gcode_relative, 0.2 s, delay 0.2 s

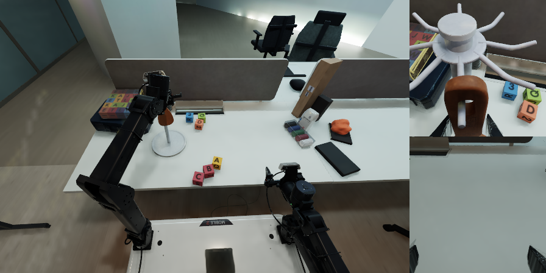R 238 -287 135, 97 4 -24, 4 -100 0, 85. L 462 230 378, 88 17 -44, 20 -98 3, 25. Camera -123 72 783, 66 -4 -75, -4 -100 2

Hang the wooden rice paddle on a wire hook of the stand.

T1 G91 G1 X0.0 Y0.0 Z0.0 A0.0 B0.0 C0.0 S85.5
T2 G91 G1 X0.4 Y-0.1 Z-0.5 A0.0 B0.0 C0.0 S0.0
